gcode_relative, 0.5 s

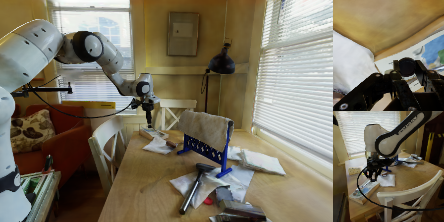R 587 487 103, 9 9 -99, 23 97 11, 30. Camera 286 -528 430, 38 90 -21, 92 -39 1

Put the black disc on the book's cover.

G91 G1 X4.4 Y34.7 Z-16.9 A0.2 B-0.2 C-2.4 S0.5
